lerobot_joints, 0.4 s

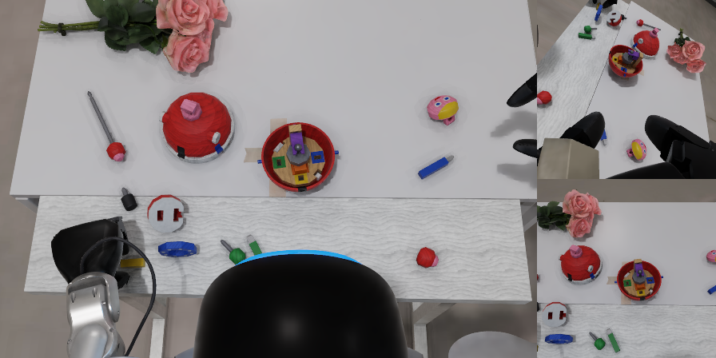R joints -52 -90 73 22 49 -42 -2, 300 -250 203, 13 82 -55, 89 15 43, 37, tips -11 54 128, -15 99 125, -48 36 55. L joints 15 29 -4 -15 61 22 -6, 194 258 13, 2 -14 -99, 100 7 1, 23, tips 18 69 123, 18 98 128, 51 47 52. Camera -1 2 845, 35 5 -93, -1 -100 -6
{"right_j1.pos": -52.0, "right_j2.pos": -89.5, "right_j3.pos": 72.7, "right_j4.pos": 22.3, "right_j5.pos": 48.6, "right_j6.pos": -42.4, "right_j7.pos": -1.5, "right_grip.pos": 39, "right_thumb_x.pos": -10.5, "right_thumb_y.pos": 53.9, "right_thumb_z.pos": 127.9, "right_index_x.pos": -14.8, "right_index_y.pos": 99.2, "right_index_z.pos": 125.0, "right_middle_x.pos": -47.5, "right_middle_y.pos": 36.4, "right_middle_z.pos": 55.3, "left_j1.pos": 15.2, "left_j2.pos": 29.4, "left_j3.pos": -4.1, "left_j4.pos": -14.5, "left_j5.pos": 61.3, "left_j6.pos": 21.6, "left_j7.pos": -5.9, "left_grip.pos": 24, "left_thumb_x.pos": 17.8, "left_thumb_y.pos": 69.1, "left_thumb_z.pos": 123.3, "left_index_x.pos": 17.5, "left_index_y.pos": 98.1, "left_index_z.pos": 128.1, "left_middle_x.pos": 51.4, "left_middle_y.pos": 46.8, "left_middle_z.pos": 52.0}

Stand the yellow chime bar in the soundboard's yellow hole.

{"right_j1.pos": -52.0, "right_j2.pos": -89.5, "right_j3.pos": 72.7, "right_j4.pos": 22.3, "right_j5.pos": 48.6, "right_j6.pos": -42.4, "right_j7.pos": -1.5, "right_grip.pos": 46, "right_thumb_x.pos": -10.5, "right_thumb_y.pos": 53.9, "right_thumb_z.pos": 127.9, "right_index_x.pos": -14.7, "right_index_y.pos": 98.8, "right_index_z.pos": 124.9, "right_middle_x.pos": -47.5, "right_middle_y.pos": 36.4, "right_middle_z.pos": 55.3, "left_j1.pos": 15.1, "left_j2.pos": 29.2, "left_j3.pos": -4.6, "left_j4.pos": -14.1, "left_j5.pos": 61.6, "left_j6.pos": 21.6, "left_j7.pos": -5.6, "left_grip.pos": 30, "left_thumb_x.pos": 17.6, "left_thumb_y.pos": 70.0, "left_thumb_z.pos": 123.1, "left_index_x.pos": 17.5, "left_index_y.pos": 97.9, "left_index_z.pos": 128.0, "left_middle_x.pos": 51.4, "left_middle_y.pos": 46.8, "left_middle_z.pos": 52.0}
